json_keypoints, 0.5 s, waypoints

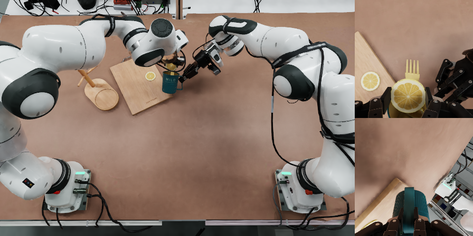R 471 1 101, -54 72 -43, -72 -14 68, 18. L 514 52 168, 27 -6 -96, -17 -99 1, 57. Camera -93 14 1041, 35 1 -94, 0 -100 -1
{"right": {"points": [535.9, -85.7, 152.1, 484.5, 3.6, 87.8, 457.0, -1.6, 114.0]}, "left": {"points": [481.9, 58.7, 283.3, 507.8, 13.7, 168.5, 521.0, 89.3, 167.6]}}

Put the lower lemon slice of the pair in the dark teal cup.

{"right": {"points": [536.1, -85.7, 152.1, 478.1, 2.4, 94.0, 463.7, -0.3, 107.7]}, "left": {"points": [462.3, 56.1, 271.7, 497.3, 20.2, 158.6, 507.3, 79.1, 158.8]}}
